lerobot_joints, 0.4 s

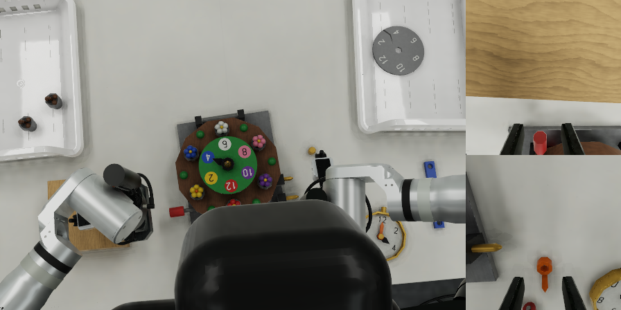R joints -58 -54 89 -105 -42 58 -7, 209 -181 45, 0 0 -100, 3 -100 0, 39. L joints -19 39 -30 -111 35 84 -47, 234 185 88, 1 -10 -99, 100 9 0, 37. Camera 134 10 1181, 18 -1 -98, -7 -100 0
{"right_j1.pos": -57.7, "right_j2.pos": -53.6, "right_j3.pos": 88.5, "right_j4.pos": -105.2, "right_j5.pos": -42.3, "right_j6.pos": 58.0, "right_j7.pos": -7.4, "right_grip.pos": 44, "left_j1.pos": -19.4, "left_j2.pos": 38.9, "left_j3.pos": -30.0, "left_j4.pos": -111.3, "left_j5.pos": 34.5, "left_j6.pos": 83.7, "left_j7.pos": -46.8, "left_grip.pos": 41}

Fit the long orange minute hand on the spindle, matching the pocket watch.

{"right_j1.pos": -56.3, "right_j2.pos": -50.9, "right_j3.pos": 89.2, "right_j4.pos": -99.6, "right_j5.pos": -41.6, "right_j6.pos": 55.2, "right_j7.pos": -8.6, "right_grip.pos": 45, "left_j1.pos": -19.4, "left_j2.pos": 38.9, "left_j3.pos": -30.0, "left_j4.pos": -111.3, "left_j5.pos": 34.5, "left_j6.pos": 83.7, "left_j7.pos": -46.8, "left_grip.pos": 43}
